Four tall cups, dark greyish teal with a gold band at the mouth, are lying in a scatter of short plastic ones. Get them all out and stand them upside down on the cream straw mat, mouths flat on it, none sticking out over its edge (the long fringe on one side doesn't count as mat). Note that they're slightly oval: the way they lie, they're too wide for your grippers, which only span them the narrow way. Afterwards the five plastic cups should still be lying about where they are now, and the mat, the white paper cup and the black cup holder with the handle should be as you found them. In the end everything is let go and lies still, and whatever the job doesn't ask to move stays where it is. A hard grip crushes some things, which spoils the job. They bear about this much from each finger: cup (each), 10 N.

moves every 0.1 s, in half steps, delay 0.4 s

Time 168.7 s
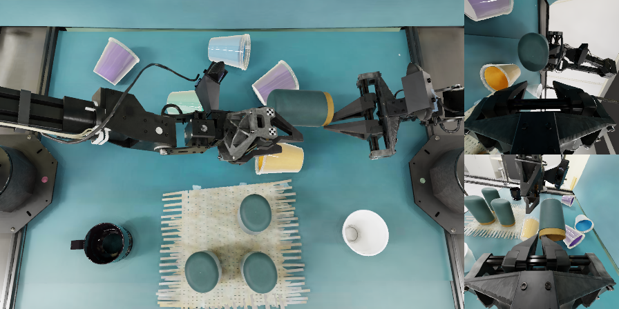C574 R542644303405530493489490599005 L526636293593536509536407500063

R495498506 L502480499
R497498505 L501480502
R497498503 L500482500
L500486500
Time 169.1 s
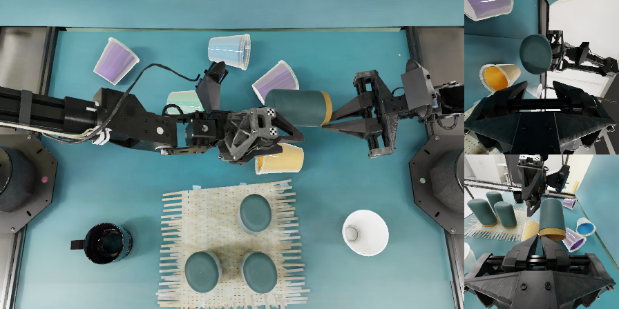C574 R541644303404527490487491599005 L526636293593536509536407500063

L500494500
L501496502
hold
hold
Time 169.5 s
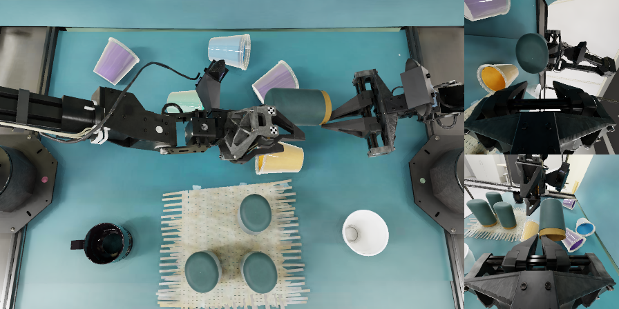C574 R541643304404527490487491599005 L526634293593535509535406500063

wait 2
L498508501496500501500
L496512501492498502500
L494516502490496503500
L494518500490496503500
L494518502494496502500
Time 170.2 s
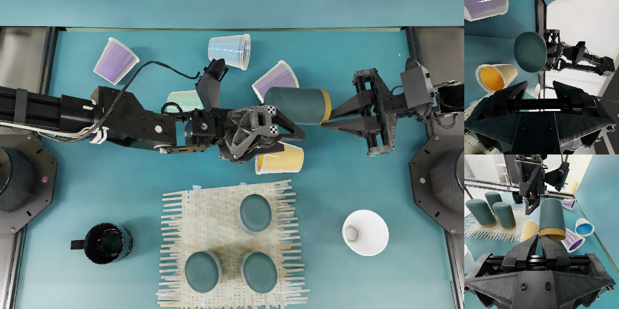C574 R541643304404527490487491599005 L526633292593534509535406500063

L493518504
L494520500
L493522498
L493522498
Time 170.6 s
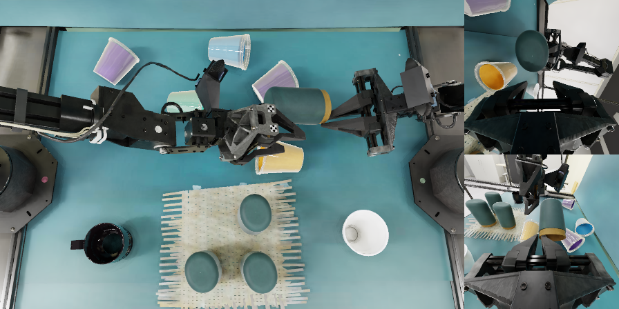C574 R541643304404527490487491599005 L526633292593534508534406504063

L493522498
L494520500
L496516499
L497512499
